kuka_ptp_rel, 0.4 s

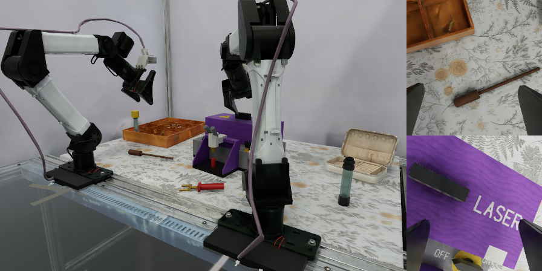R joints 38 100 85 -32 26 2, 396 -81 199, 77 5 -64, 30 -91 28, 88. L joints 2 55 55 -43 15 11, 267 290 217, 74 -19 -65, -25 -97 0, 92. Camera -482 -471 350, 81 53 -26, 55 -84 -1

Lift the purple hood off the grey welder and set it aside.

R: PTP_REL {A1 2.24, A2 4.79, A3 3.29, A4 1.23, A5 8.88, A6 11.24}
R: GRIP(91.5)
